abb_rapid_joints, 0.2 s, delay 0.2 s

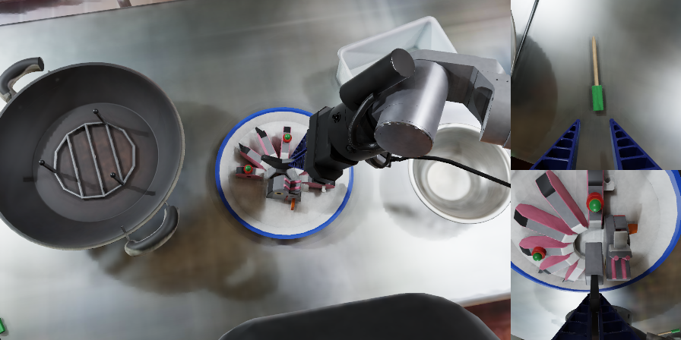R joints -80 -69 78 -108 -95 49 71, 386 -99 123, 10 36 -93, -96 28 0, 8. L joints 65 75 24 -133 38 38 33, 184 475 52, 41 16 -90, 34 -94 0, 31. Camera 155 11 838, 30 -5 -95, -17 -99 0
T_ROB_R: MoveAbsJ [-80.1,-68.8,78.3,-107.8,-94.6,49.1,71.0], vmax, fine, tool0;
T_ROB_R: g_MoveTo 7.9;
T_ROB_L: MoveAbsJ [65.2,75.3,24.2,-132.8,38.5,37.8,33.0], vmax, fine, tool0;
T_ROB_L: g_MoveTo 31.3;

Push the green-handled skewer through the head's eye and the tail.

T_ROB_R: MoveAbsJ [-78.9,-67.9,79.3,-107.5,-93.0,47.8,71.5], vmax, fine, tool0;
T_ROB_R: g_MoveTo 0.0;
T_ROB_L: g_MoveTo 30.9;
